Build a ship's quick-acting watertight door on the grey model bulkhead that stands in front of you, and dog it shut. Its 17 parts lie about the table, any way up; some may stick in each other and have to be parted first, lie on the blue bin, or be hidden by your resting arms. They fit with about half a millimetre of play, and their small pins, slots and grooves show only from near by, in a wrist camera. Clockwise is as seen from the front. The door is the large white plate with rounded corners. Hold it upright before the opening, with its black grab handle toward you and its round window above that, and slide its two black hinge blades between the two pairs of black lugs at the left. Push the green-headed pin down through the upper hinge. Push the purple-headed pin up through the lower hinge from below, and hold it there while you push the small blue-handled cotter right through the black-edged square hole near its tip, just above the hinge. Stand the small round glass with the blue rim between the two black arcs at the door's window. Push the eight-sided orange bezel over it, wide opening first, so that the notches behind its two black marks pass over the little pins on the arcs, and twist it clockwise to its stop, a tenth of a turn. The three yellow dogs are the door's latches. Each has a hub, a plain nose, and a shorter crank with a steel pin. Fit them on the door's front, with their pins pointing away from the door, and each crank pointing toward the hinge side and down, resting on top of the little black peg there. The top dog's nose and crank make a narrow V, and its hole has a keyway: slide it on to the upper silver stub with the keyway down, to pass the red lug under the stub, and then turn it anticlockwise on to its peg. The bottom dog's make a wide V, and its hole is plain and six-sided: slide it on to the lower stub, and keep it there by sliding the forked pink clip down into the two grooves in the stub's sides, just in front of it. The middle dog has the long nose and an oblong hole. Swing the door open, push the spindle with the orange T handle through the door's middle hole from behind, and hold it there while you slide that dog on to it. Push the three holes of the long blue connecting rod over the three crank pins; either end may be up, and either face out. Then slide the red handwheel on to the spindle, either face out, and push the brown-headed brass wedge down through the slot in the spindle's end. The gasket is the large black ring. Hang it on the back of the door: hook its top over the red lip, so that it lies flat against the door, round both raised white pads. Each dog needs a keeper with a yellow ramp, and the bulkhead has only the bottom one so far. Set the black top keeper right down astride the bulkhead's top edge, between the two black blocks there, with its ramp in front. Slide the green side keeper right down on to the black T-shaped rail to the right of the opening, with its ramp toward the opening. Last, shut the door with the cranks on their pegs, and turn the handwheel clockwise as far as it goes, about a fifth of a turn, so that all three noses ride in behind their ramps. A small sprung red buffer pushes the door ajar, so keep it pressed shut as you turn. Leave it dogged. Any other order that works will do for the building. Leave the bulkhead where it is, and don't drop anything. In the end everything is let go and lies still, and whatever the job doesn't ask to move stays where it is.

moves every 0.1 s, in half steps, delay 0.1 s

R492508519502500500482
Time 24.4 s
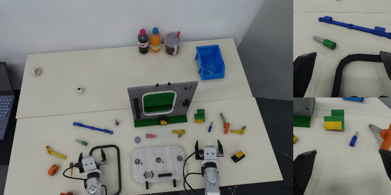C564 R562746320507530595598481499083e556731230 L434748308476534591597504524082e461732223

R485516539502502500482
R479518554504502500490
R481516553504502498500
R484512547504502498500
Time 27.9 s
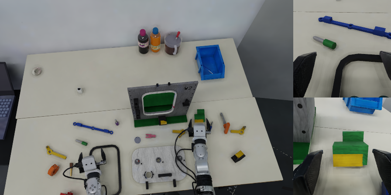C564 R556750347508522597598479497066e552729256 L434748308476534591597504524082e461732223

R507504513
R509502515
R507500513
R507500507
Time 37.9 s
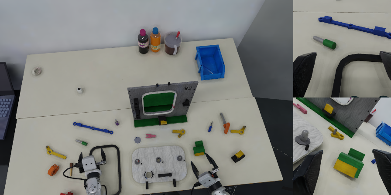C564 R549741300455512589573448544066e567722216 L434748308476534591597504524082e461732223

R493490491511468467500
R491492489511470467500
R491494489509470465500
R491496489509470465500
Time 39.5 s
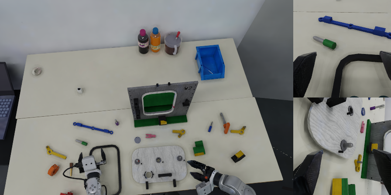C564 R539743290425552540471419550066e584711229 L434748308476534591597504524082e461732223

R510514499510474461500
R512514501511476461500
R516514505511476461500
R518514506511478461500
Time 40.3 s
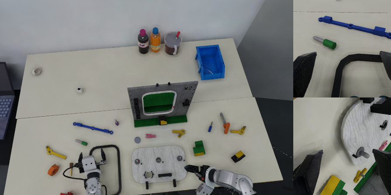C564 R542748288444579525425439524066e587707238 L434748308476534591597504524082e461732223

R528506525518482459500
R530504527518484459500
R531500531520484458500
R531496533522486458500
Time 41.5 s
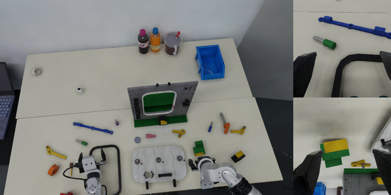C564 R550746301497589545401504484066e586704252 L434748308476534591597504524082e461732223

R517472536520500474500
R514482523513502487500
R511488515506504497500
R509488517506504499500
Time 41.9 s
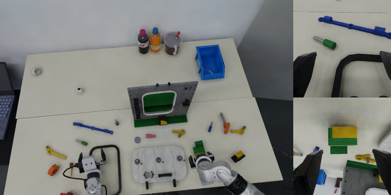C564 R552743304507585552404519482066e584704256 L434748308476534591597504524082e461732223

R509488517506506499500
R508486519506506499500
R509490515506506501500
R505492510
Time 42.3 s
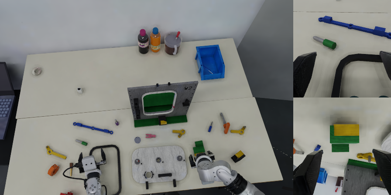C564 R552742305509584553404520483066e584704256 L434748308476534591597504524082e461732223

R504496504
R502498502
hold
hold
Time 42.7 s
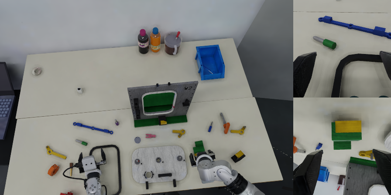C564 R552742306509584554403520485066e584704256 L434748308476534591597504524082e461732223

hold
R503516512
R502528520
R502530518
R501528516
R501524514
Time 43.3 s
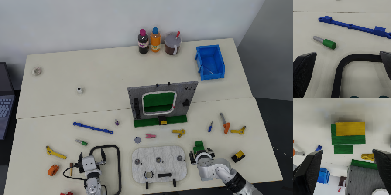C564 R553745309509583554403520486066e583706257 L434748308476534591597504524082e461732223

R499524514
R499520510500496498500
R497516510
R497514508
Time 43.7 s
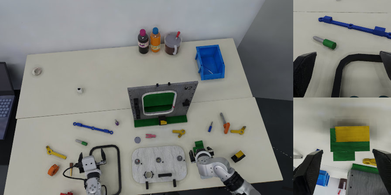C564 R554749311509583555403521485066e582707257 L434748308476534591597504524082e461732223

R497514508
R497514508
R495512508
R496508504
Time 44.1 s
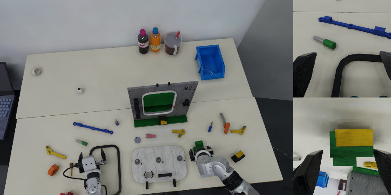C564 R554751313510583555403521485066e581708258 L434748308476534591597504524082e461732223

R496504500
R494502499
R494500499
R494502497
R496500498
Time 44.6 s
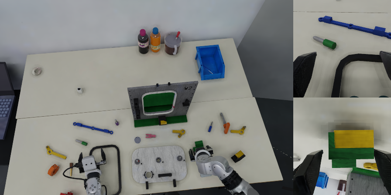C564 R554752313509583555403521485066e581708258 L434748308476534591597504524082e461732223

hold
R498500500500500500469
R498500500500500500469
R498500500500500500482
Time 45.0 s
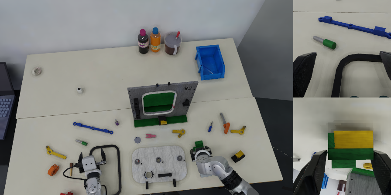C564 R554752313509583555403521485051e581708258 L434748308476534591597504524082e461732223

R498500500500500500488
R500500500500500500488
R500500500500500500488
hold
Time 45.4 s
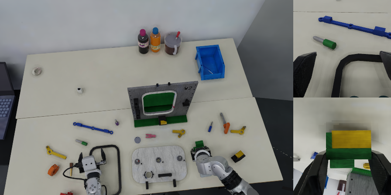C564 R554752313510583555404521485048e581708258 L434748308476534591597504524082e461732223

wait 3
R500480500
R500460500
R498452500499502508490
R496456500497504514490
R490466499492506527490
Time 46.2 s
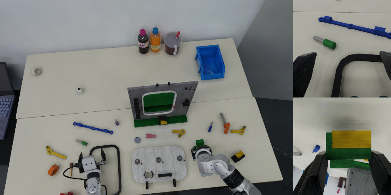C564 R553747313508584554403519485048e582706259 L434748308476534591597504524082e461732223

R484472501491508537490
R482474504490512543490
R479470508492512545490
R479466514494512546490
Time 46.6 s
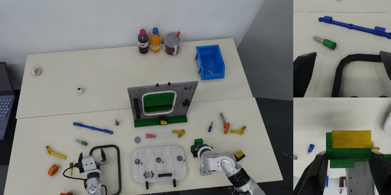C564 R550742313492586550401498488048e583703259 L434748308476534591597504524082e461732223

R476464518496514546490
R476460522498514546490
R476456526500514546490
R475452530502512548490
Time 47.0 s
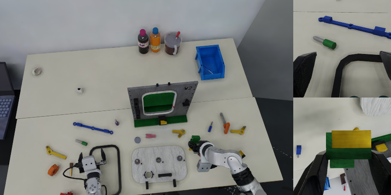C564 R545736316471582549405469496048e584703259 L434748308476534591597504524082e461732223

R475450532502512548490
R475446534504512549490
R477444536506512549490
R479442538506514547490
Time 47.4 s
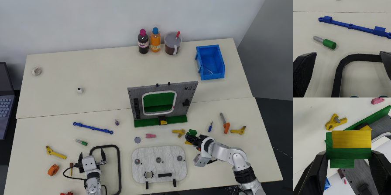C564 R541729320456573552415448500048e583703260 L434748308476534591597504524082e461732223

R482438541508514547490
R484438541508514547490
R488438541508514547490
R492438541510514547490
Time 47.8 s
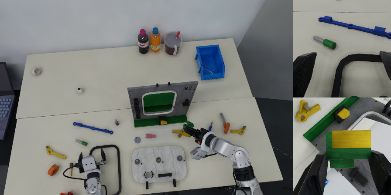C564 R537721327442558558431428503048e581705261 L434748308476534591597504524082e461732223

R494438544510514547490
R498438544510516547490
R498438544510516547490
R502442544510516547490
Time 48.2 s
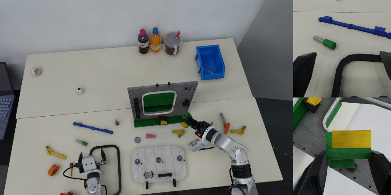C564 R535711334434536566455411504048e578708263 L434748308476534591597504524082e461732223

R504442547510516547490
R506448545510518547490
R506450545508518545490
R506454545508518543490
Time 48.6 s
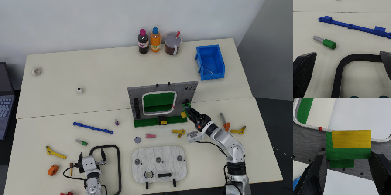C564 R534704342434515574481402503048e574711266 L434748308476534591597504524082e461732223

R506458545508518541490
R506474529506514527490
R507484513503508512490
R504488504
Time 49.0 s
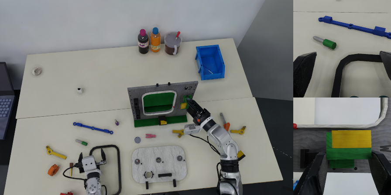C564 R535700347439503579497400502048e570713268 L434748308476534591597504524082e461732223

R498488500
R498490500
R498490500
R498490500
R498490500
R500492500
R500494500
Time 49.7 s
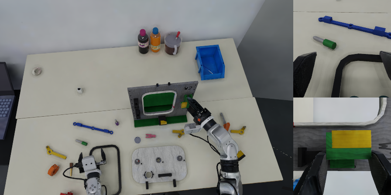C564 R535699348440502580498400501048e570713268 L434748308476534591597504524082e461732223

R500496500
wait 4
R500508500
R500514498502500500490
R500514498
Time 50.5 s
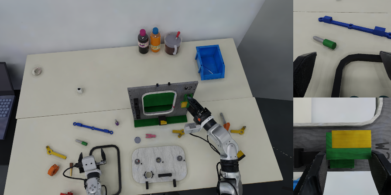C564 R535698348440500580500400499048e570713268 L434748308476534591597504524082e461732223

R502516500
R500512500
R500512500
R498510500
